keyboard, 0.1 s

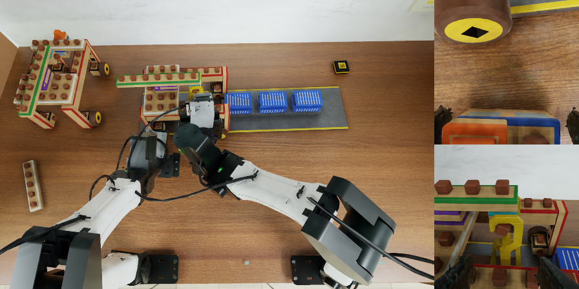R -57 596 336, -12 27 96, 99 6 11, 48. L -177 756 248, 6 85 52, 99 -1 -11, 85. Camera 785, -1 93 36, 100 1 0

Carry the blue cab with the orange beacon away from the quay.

-
